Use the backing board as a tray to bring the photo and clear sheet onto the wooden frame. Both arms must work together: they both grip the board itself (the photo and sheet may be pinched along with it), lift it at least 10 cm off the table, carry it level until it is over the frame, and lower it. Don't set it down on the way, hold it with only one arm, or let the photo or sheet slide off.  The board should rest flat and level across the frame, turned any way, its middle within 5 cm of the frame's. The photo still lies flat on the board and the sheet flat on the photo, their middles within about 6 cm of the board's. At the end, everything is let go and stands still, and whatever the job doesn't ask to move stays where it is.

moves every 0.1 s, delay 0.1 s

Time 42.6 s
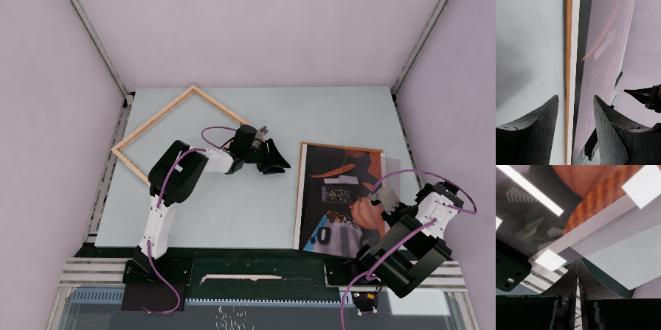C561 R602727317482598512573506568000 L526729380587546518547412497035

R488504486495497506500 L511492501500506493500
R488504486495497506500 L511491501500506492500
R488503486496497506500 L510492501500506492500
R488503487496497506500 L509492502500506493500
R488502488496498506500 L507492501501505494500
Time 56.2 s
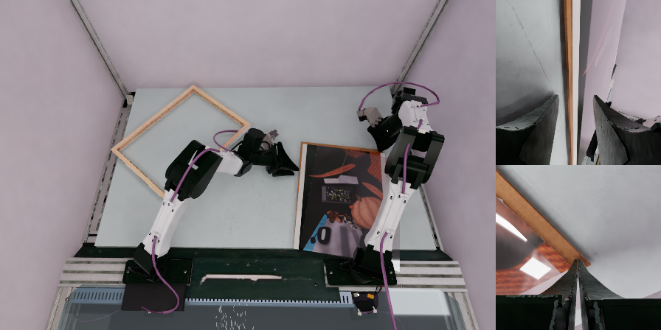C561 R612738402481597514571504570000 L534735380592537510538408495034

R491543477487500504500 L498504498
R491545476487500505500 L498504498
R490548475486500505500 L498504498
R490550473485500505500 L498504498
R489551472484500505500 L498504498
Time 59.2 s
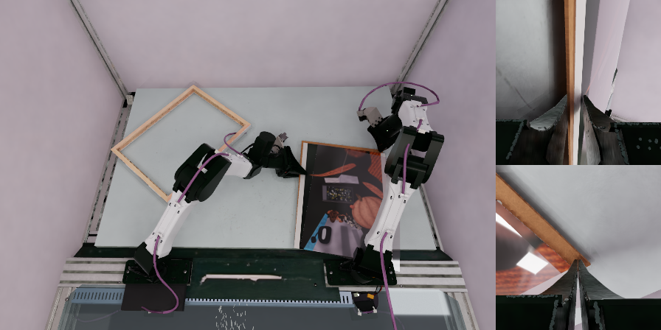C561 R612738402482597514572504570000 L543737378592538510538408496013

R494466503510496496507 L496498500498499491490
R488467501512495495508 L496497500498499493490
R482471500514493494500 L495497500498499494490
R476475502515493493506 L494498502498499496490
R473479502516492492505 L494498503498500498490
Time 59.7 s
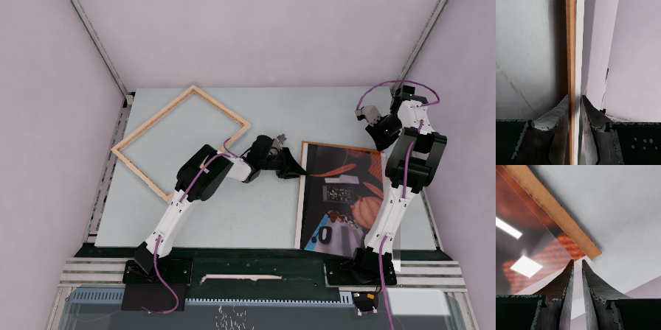C561 R608732399483597518570498572007 L543737378595530511531405497011

R468480500516493492508 L491498507
R464480497517494492505 L490498509
R474480501515496493500 L490498508
R474481499515497494505 L487498513498502499490
R473482498515498494505 L484498519498502499490
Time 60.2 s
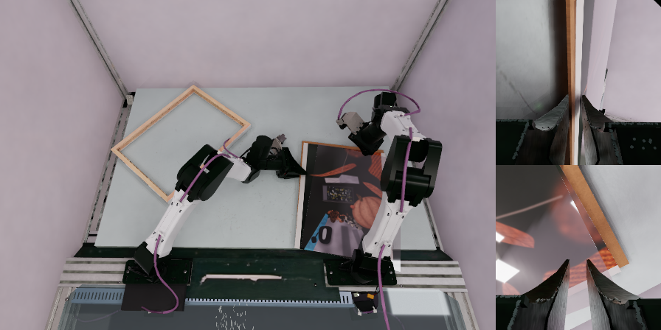C561 R594729395488596527561486578016 L543737379595530511530405497011

R473487491513499495500 L483499520498502499490
R468485489513498495505 L480499524
R467484490515498495500 L478500527498501500490
R470485490514499495500 L478500527
R469486487513499495505 L477501529
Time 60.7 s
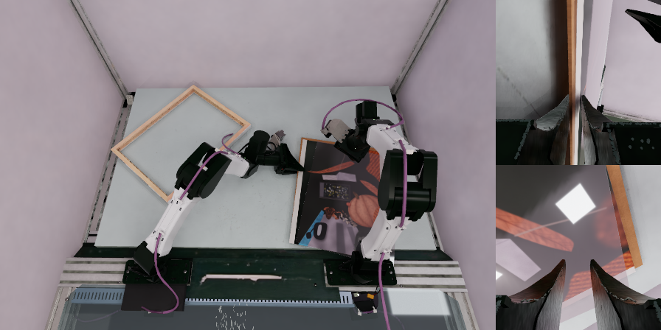C561 R582727388491593535556476579024 L541736383596527507528404496010

R469486487514499495500 L475501529498500501491
R470489485513499496500 L476501530
R470489482513499496500 L475501532498499502491
R470489483514500496500 L474500533498498502491
R470490482513500496500 L475500533498497502491
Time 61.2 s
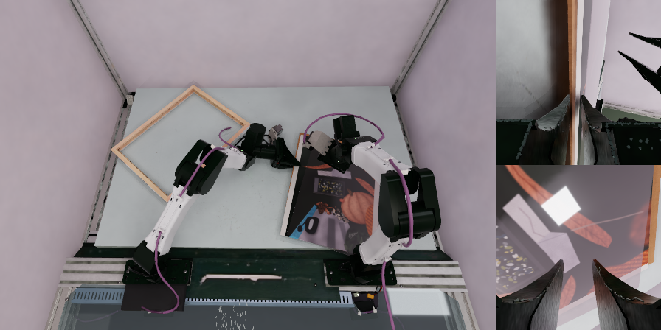C561 R568726380494590542550466580028 L538736388596526502526404495009

R469491480513500497506 L474500534498496502491
R470491480513501497506 L474498535498496502491
R472493478513502497505 L474498536498496502491
R472493478513502497500 L475497536498496503491
R472494477513502498500 L475496535498495503491
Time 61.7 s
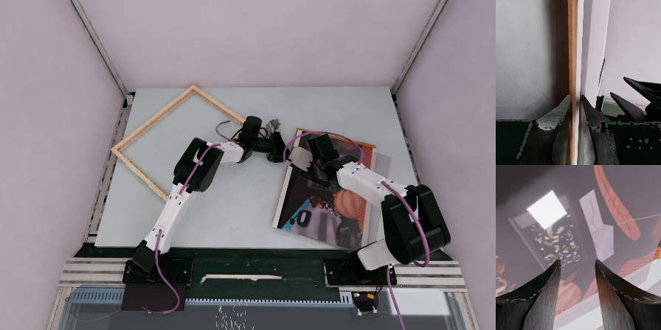C561 R553725369496587550542457579034 L534736394597526499526404494009

R473494476513502498500 L475496534498495502491
R484494485511503499500 L478496528498495502491
R484494485511504499500 L479495527498494502491
R482495483512504499500 L480495526498494502491
R477497476512503499500 L480495527498494502491
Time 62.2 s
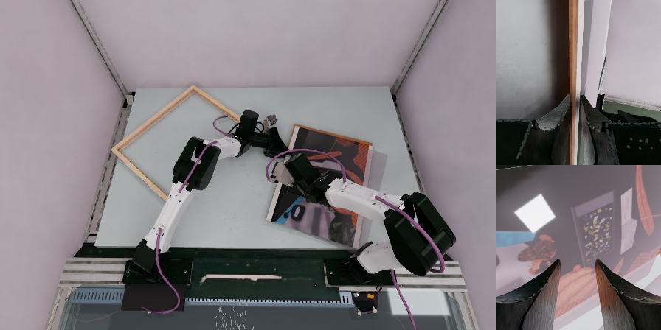C561 R542725360498583556537449577034 L532736399596527497526404493009

R482497480510502500500 L481494527498494502491
R485497482510504500500 L481495526498494502491
R485498480511505499500 L481494524498493502491
R480500473511503497500 L482494524498493502491
R485502477508503497500 L482494523498493502491
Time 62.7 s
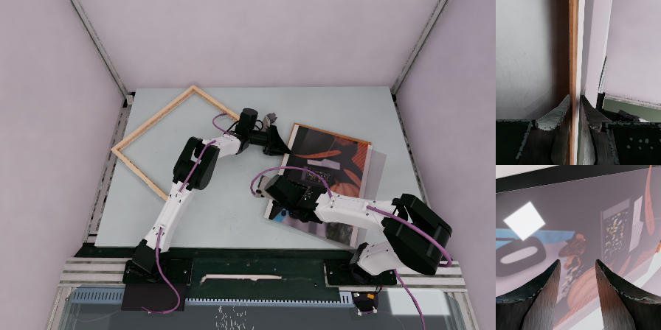C561 R530724351496577563533441574034 L531736400596527496526404493009

R488502480509504497500 L482494523498493502491
R485498481511505498500 L483494522498493501491
R480496480512503498500 L483494522498493501491
R476498476512501498500 L484494522498493501491
R480498479513502498500 L484494521498493501491
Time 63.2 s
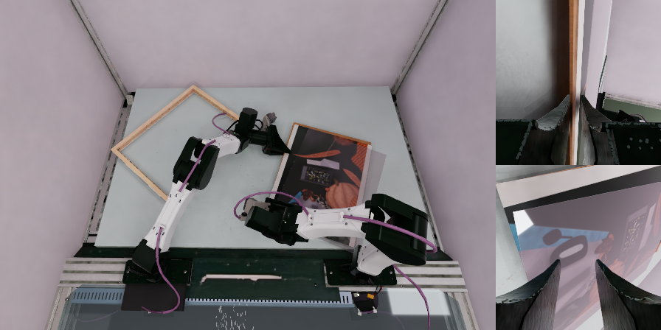C561 R521727339497574567526435572034 L531736401596527495527404493009

R488497487512503498500 L485495520499493501491
R491498489513502498500 L489495516499494501491
R494498493513501498500 L495495510499495501491
R496497496512501498500 L501495504499497501491
R497499498513499497500 L504495502
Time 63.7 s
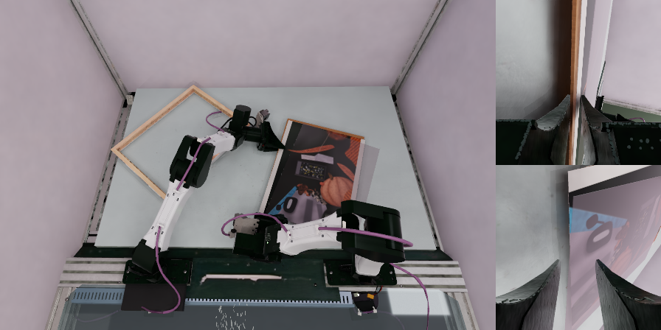C561 R514730331499568574522428566034 L526736406596527499527404495010

R499500502514499497500 L504495502
R500502504515498497500 L504495502
R499503505514498498500 L503496501
R499501506513498499500 L503496501
R502501507512499500500 L503496500
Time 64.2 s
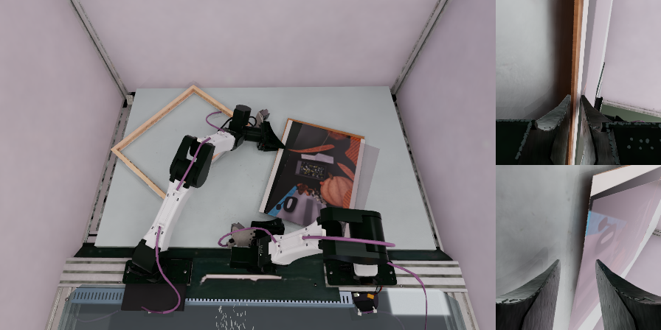C561 R513733330500561579515421560034 L526736406596528500528404497010

R504502507510499500500 L503496500
R506503507509499500500 L502496500
R506503507508500500500 L502496499
R505500506507500500500 L502496499
R505499505506500500500 L502496499
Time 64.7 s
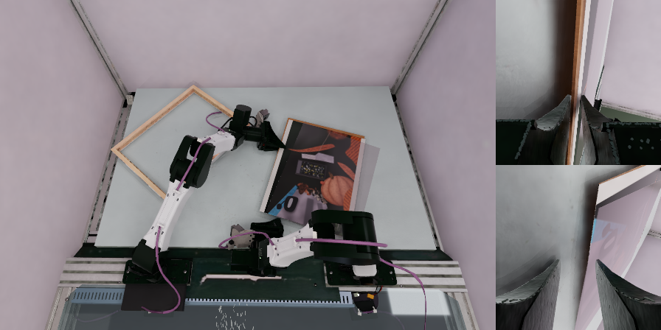C561 R512735331499556583515418556034 L526736407596528501528404498010

R505499504505499499500 L501496499
R506499504504499499500 L501496499
R507499504504500499500 L501497499
R507499503504500499500 L501497499
R506499502503500499500 L501497499
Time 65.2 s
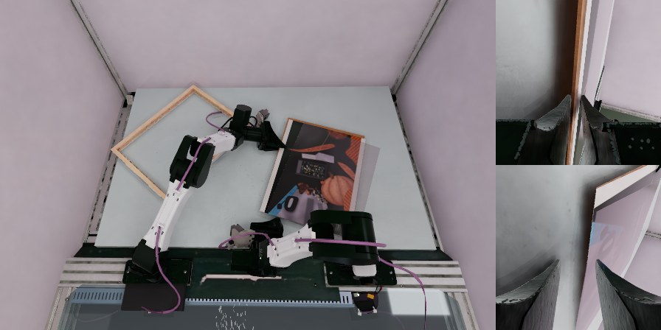C561 R512735331499554584515417554034 L526736407596529502529404498010

R505499502 L501497499
R502499501 L501497499
L500497499
L500497499
L500497499
